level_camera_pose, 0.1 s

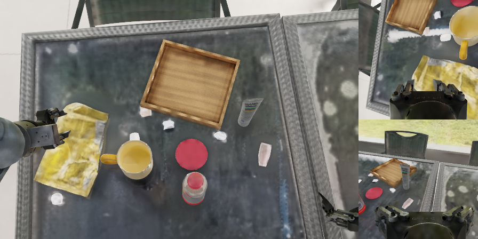R 354 973 202, -28 56 78, 94 0 34, 102. L -285 1065 379, 21 86 47, 16 44 -88, 43. Camera 1211, 0 94 34, 100 0 0
R588743301472556578594500534102 L429766345521586547516544412043

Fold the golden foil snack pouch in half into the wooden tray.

L429772353518588543503543410032
